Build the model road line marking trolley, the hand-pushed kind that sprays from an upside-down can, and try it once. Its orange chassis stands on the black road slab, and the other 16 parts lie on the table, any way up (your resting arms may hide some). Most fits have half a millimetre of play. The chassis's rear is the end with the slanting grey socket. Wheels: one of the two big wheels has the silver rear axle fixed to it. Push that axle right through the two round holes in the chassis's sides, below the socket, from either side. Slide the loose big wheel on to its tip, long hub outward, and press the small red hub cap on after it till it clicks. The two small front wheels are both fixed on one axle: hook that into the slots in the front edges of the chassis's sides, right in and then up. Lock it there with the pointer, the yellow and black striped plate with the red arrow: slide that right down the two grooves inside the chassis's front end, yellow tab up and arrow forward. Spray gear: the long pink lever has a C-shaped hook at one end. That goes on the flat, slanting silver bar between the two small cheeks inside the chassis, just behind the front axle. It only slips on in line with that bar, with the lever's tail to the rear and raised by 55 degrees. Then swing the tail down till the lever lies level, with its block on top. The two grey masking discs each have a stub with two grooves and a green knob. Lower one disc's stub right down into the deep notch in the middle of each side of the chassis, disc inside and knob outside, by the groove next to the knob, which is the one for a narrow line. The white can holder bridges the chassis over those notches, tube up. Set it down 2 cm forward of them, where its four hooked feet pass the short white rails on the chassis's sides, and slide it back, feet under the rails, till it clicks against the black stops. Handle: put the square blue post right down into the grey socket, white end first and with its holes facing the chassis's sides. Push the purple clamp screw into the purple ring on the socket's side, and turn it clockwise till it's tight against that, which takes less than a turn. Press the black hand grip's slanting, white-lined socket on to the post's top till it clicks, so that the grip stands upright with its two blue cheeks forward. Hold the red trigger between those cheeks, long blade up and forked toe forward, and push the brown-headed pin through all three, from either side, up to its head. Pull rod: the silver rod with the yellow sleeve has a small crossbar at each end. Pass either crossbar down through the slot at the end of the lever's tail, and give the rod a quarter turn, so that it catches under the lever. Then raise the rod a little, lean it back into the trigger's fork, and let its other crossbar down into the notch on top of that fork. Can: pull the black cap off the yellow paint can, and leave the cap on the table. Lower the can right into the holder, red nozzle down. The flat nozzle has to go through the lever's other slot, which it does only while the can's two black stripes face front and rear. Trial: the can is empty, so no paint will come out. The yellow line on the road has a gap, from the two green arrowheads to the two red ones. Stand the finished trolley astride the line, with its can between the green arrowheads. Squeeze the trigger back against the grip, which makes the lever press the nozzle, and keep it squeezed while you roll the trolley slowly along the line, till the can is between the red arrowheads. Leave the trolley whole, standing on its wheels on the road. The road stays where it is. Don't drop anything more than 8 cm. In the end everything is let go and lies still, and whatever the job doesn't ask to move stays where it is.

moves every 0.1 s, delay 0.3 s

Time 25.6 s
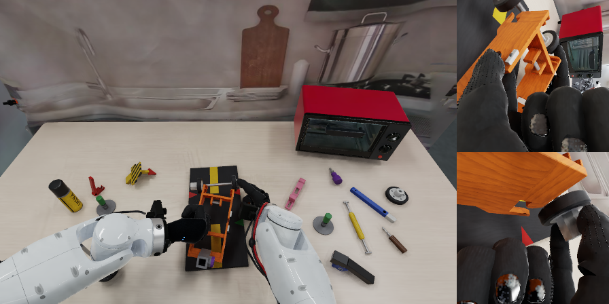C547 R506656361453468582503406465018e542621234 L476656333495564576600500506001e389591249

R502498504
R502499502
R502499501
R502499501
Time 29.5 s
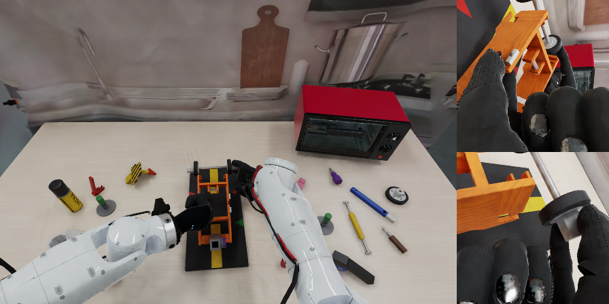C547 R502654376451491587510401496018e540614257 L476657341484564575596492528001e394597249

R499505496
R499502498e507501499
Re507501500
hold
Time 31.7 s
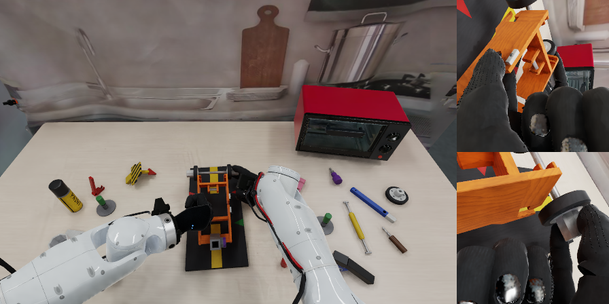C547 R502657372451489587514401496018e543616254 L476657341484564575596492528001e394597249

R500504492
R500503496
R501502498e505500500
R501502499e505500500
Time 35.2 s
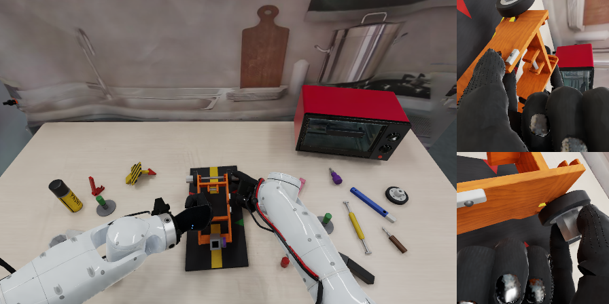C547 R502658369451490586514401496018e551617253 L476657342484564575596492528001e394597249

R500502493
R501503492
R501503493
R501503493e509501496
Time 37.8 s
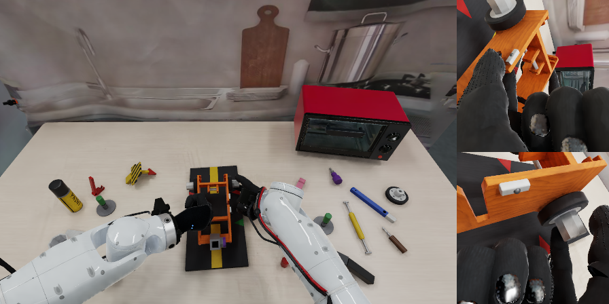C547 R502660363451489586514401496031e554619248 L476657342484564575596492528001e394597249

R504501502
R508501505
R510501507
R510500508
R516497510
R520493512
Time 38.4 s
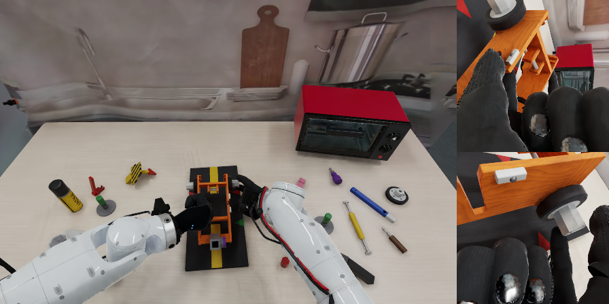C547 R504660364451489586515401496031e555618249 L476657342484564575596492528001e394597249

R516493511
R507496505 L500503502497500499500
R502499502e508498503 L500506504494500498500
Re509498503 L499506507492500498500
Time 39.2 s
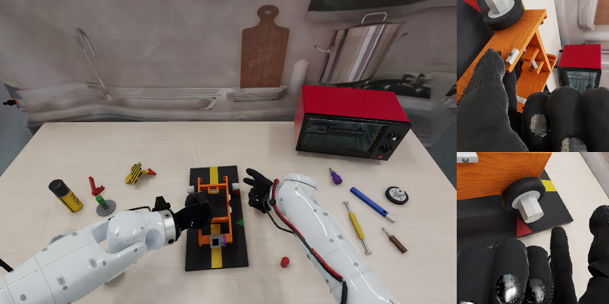C547 R511658368451489586515401496031e560616252 L476660342486571569596492528001e395597250

L499500506498499500500
L500501505497500500500
L499501506497500500500
Re507498502 L499501506497499500500
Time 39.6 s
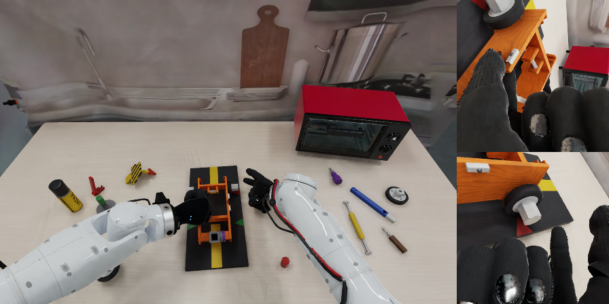C547 R511658368451489586515401496031e560616253 L476662344487577563595492529001e397597253

Re508498502 L500502506496499500500
L500502506496500500500
L499501504
L499500502
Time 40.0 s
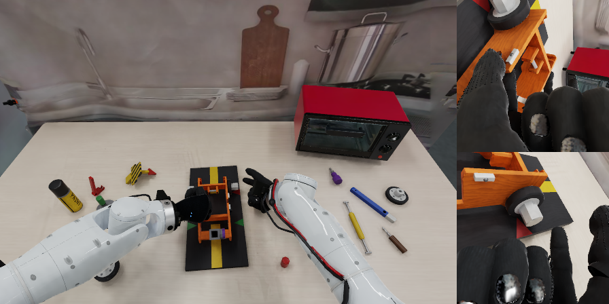C547 R511658368451489586515401496031e561616253 L476663345487580559595493530001e398597254

hold
hold
hold
hold
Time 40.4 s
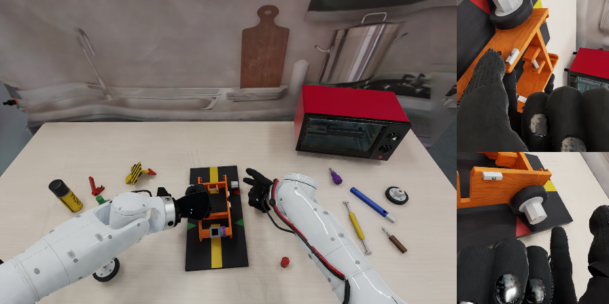C547 R511658368451489586514401496031e562616253 L476663346488582557595494529001e399597256

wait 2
L500500500500500500517
L500500500500500500517
L500500500500500500510
hold
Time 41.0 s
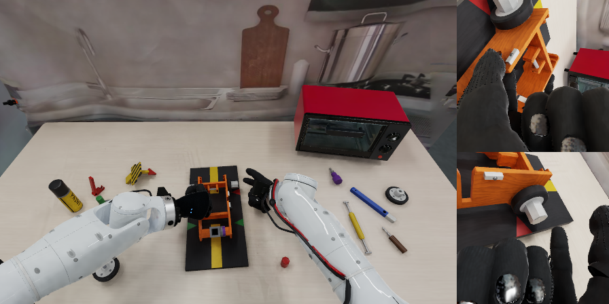C547 R511658368451489586515401496031e562616253 L475663347487582556595494529004e399597256

hold
hold
hold
L500496498
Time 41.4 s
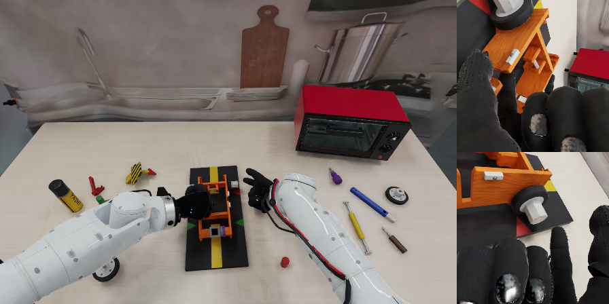C547 R511658368451489586515401496031e562616253 L475663347487582556595494530014e399597256

L501493495
L501491493
L501492491
L500486492500500502500
L499480492501501504500
L493473500502502508500
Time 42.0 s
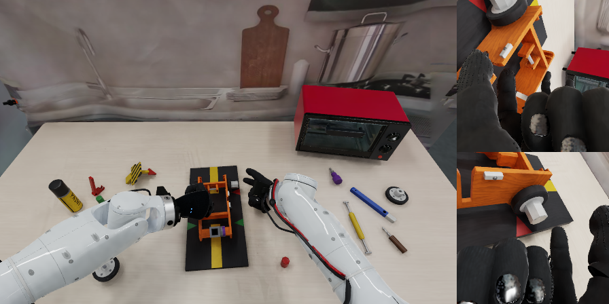C547 R511658368451489586515401496031e562616253 L476660345487581557595494530014e397596255

L486470508502503512500
L489475510502502510500
L485483514502502510500
L477489517502503513500
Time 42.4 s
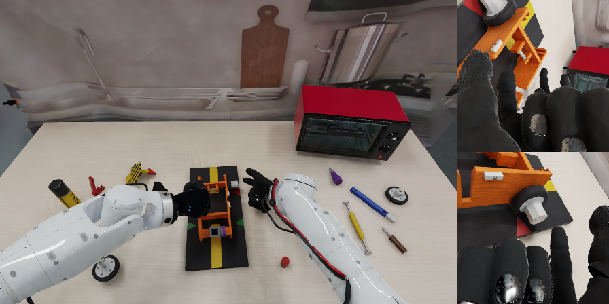C547 R511658368451489586515401496031e562616253 L473652344480580557596503528014e394593255

Re506498501 L476491517502502511500
Re506498502 L476495516502502511500
L472498518502503513500
L475498517501502511500
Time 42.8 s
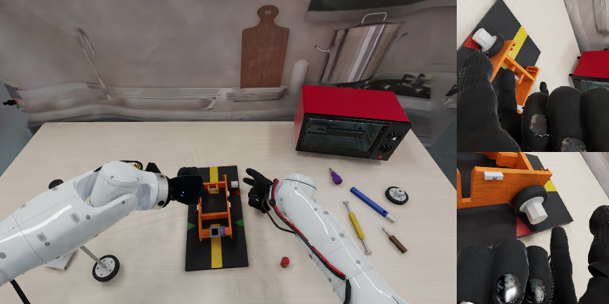C547 R511658368451489587515401496031e562616253 L465644351469573560595519525014e392587260

L475500517501501512500
L473501519501502513500
L478501516501502511500
L476502517501502511500
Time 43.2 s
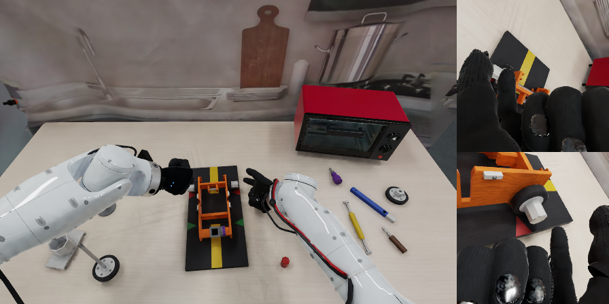C547 R511658368451489586514401496031e563615254 L456644357460567563592533523014e392583264

L474505518501503513500
L476504516501502511500
L478508515501502511500
L476512518501503513500
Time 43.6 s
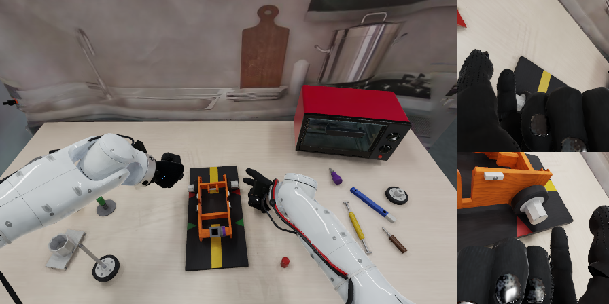C547 R511658368451489586515401496031e563615254 L446644365451557566585548521014e393580268

L479512515501502511500
L483517511501502511500
L487522508501502511500
L490523505500502509500
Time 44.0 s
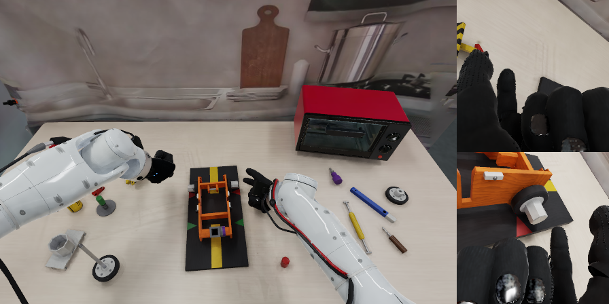C547 R511658368451489586515401496031e563615254 L436647372444547569576561520014e396577273

L491517504500501507500
L492513503500501505500
L493511502500501504500e504495506
L493509500500501503500e502494505
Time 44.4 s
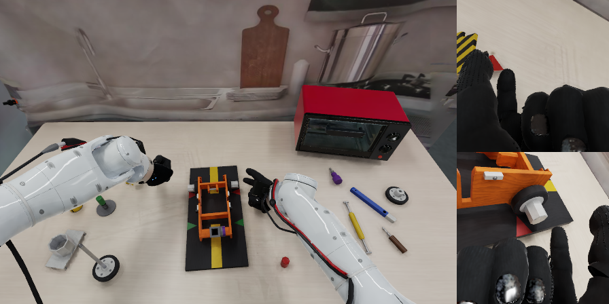C547 R511658368451489586515401496031e563615254 L431654375440538571568571519014e400578276

L494507500500501503500
L495507500500500502500
L496507501500501502500
L496508500500501503500
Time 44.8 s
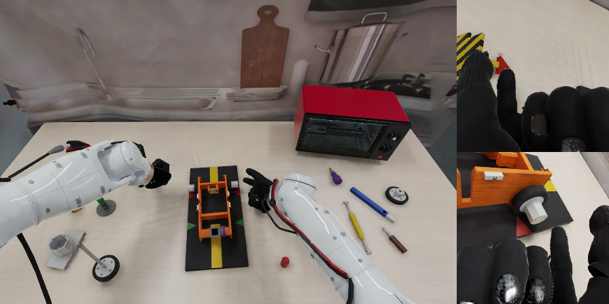C547 R511658368451489586515401496031e563615254 L428658376439535571564574519014e401577278

L496508499
L498506498
L499504498
L500503498
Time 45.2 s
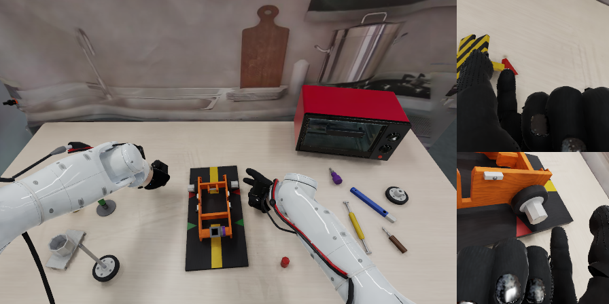C547 R511658368451489586515401496031e563615254 L426660377438532572562576519014e403578278

L500503498
L500503498
L500503498e500496502
L500502499e500496502
hold
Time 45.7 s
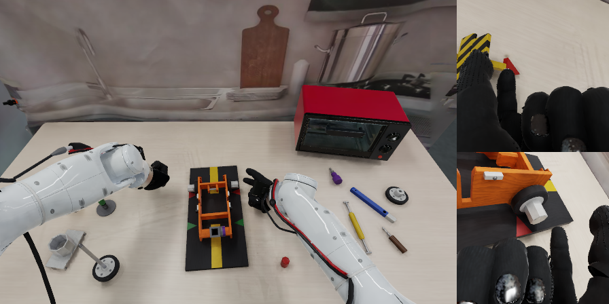C547 R511658368451489586515401496031e563615254 L426660377438532572562576519014e403578278

hold
hold
hold
hold
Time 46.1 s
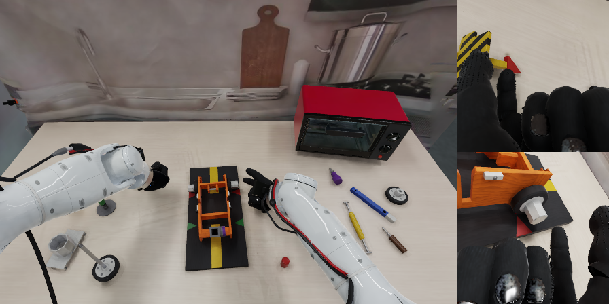C547 R511658368451489586515401496031e563615254 L426661377438532572561577519014e403577279

hold
hold
L494504500
L490507499
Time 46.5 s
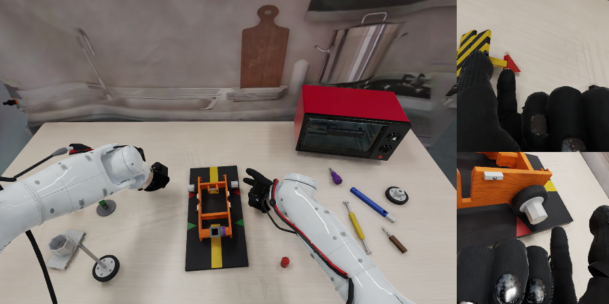C547 R511658368451489586515401496031e563615254 L426661377438532572562576519014e403577279

L488509498
L492507498
L493505498
L494506498
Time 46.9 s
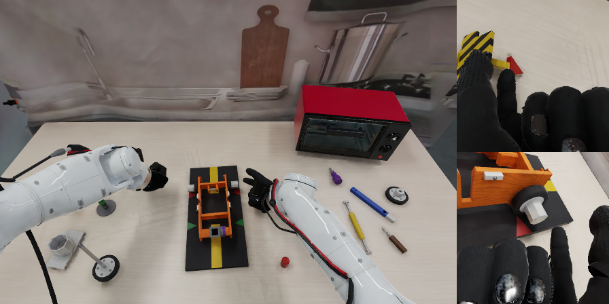C547 R511658368451489586515401496031e563615254 L424662377439532572562576519014e403578279

L493506498
L492506499
L493506499
L494507498
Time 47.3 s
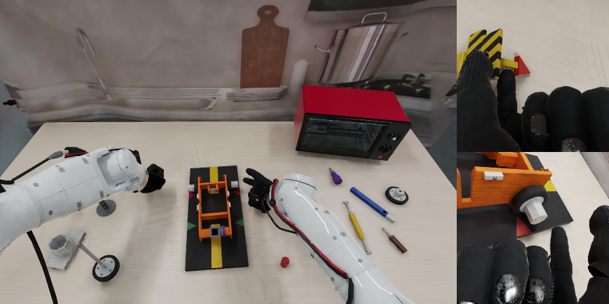C547 R511658368451489586515401496031e563615254 L421664377438532572562576519014e403578278

L497506498
L499504498500500501484
L500502498500500501484e500497502
L501502498e500496502
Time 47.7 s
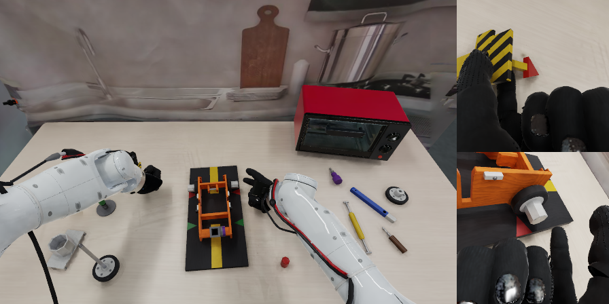C547 R511658368451489586515401496031e563615254 L419665377438532572562576519014e403578278

hold
hold
hold
hold
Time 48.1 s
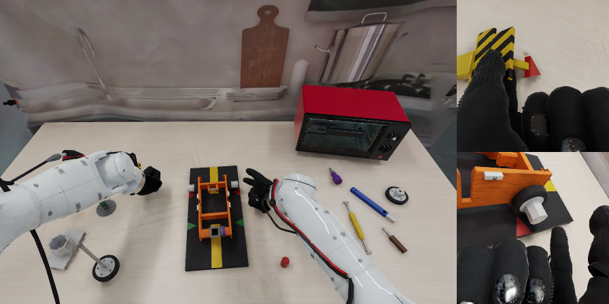C547 R511658368451489586515401496031e563615254 L419666377438531572561577519001e403578279

hold
hold
hold
L501490499499500498500
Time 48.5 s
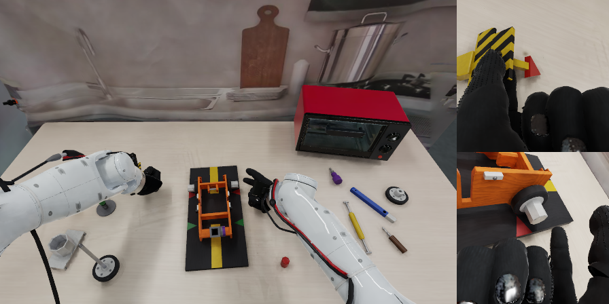C547 R511658368451489586515401496031e563615254 L419666377438531572561577519001e403578279

L502480499498498495500
L504477500498495489500
L509480499498493484500
L511482498497492483500
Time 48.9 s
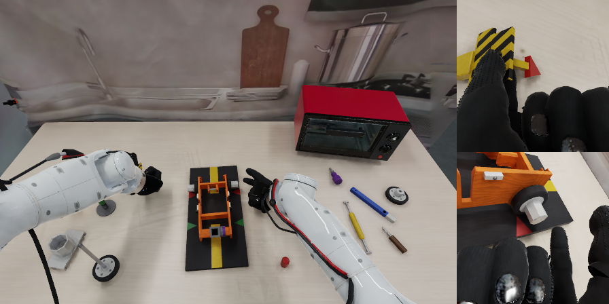C547 R511658368451489586515401496031e563615254 L420663376438535570563575518001e401577278

L510484497497492483500
L510485496496492483500
L510486495496492483500
L511485496496492483500
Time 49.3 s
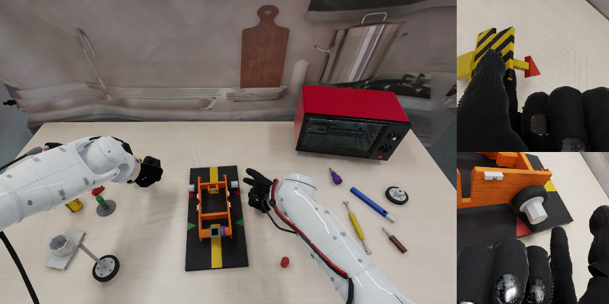C547 R511658368451489586515401496031e563615254 L425657375441551563576561522001e398574276

L510485496495492483500
L510485496495492483500
L510485496496492484500
L510486495495491484500
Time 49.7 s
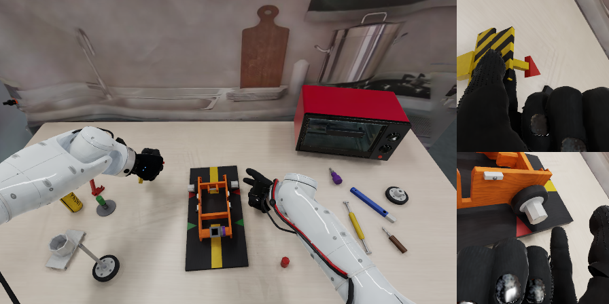C547 R511658368451489586515401496031e563615254 L430651373450569553587541527001e395574274

L510485496495491483500
L510485496495492484500
L509486495495492484500
L510486496495491484500
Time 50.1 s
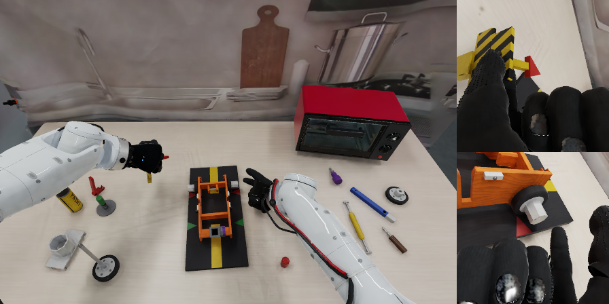C547 R511658368451489586515401496031e563615254 L436645370464584542591521536001e393575272

L509486496494491484500
L511486495494492484500
L510486495494492484500
L511486495494492484500
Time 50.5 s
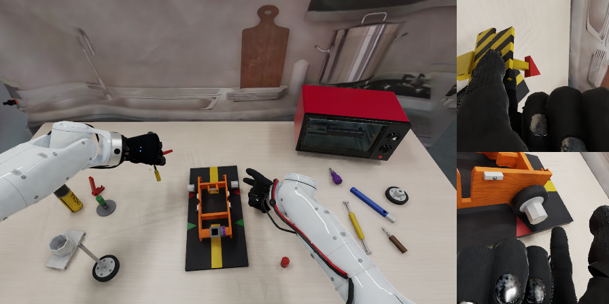C547 R511658368451489586515401496031e563615254 L442639368482593531589502545001e392577269

L510486496493492485500
L510487495493492485500
L511486495493492484500
L511486494493492484500
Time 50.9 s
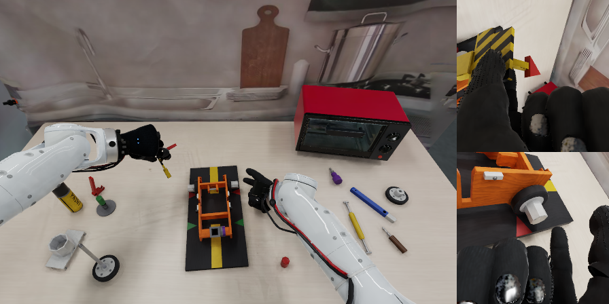C547 R511658368451489586515401496031e563615254 L448633366502598521582486556001e391580266

L511486495493492485500
Re505498501 L511486495493492485500
Re505498501 L512486495493492485500
L512487495492492485500
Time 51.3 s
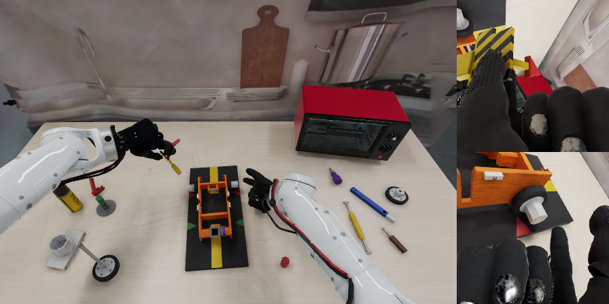C547 R511658368451489586515401496031e564615254 L455627363527596510568474568001e391583262

L512486495492493484500
L513486495492493484500
L513486495492493485500
R499489497506497497490 L514486494492493485500
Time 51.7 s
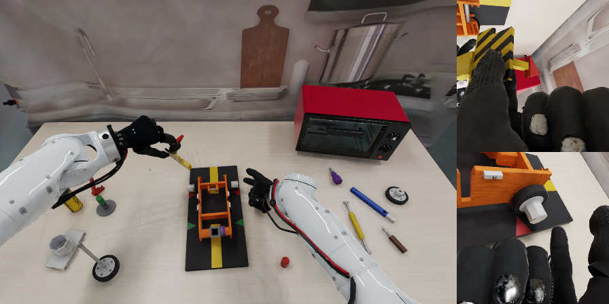C547 R511658368451489586514401496031e565615254 L460622362545589504555469578001e391586259

R500477495512494493490 L514486494492493485500
R499472493515492492500 L514486494491493485500
R498472492515491491500 L514486494491493484500
R498472492515491491500 L514486494492494484500
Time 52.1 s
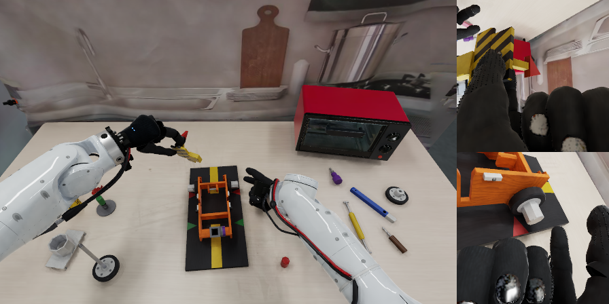C547 R511655368448486584511401491027e567615253 L466616359564576499539468586001e391589256

R498471492515491491500 L514487494491494485500
R498472492515491491500 L514485495490494485500
R498472492515491491500 L515485494491494485500
R498472492514491491500 L515485494491494485500
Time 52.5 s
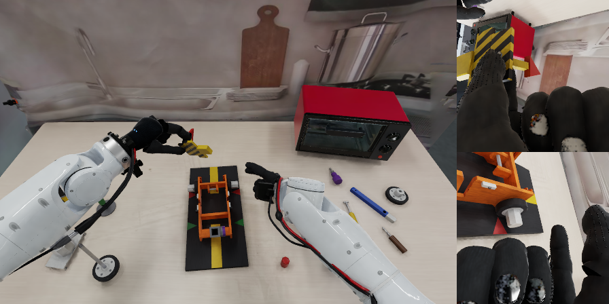C547 R512643366436476573500405469024e575613251 L472610357581559497523473594001e392593252

R498470493515491491500 L515485493490495484500
R498470493515491491500 L514485494490495485500
R498471492515491491500 L514486494490495485500
R498471493515491491500 L514485494490495485500
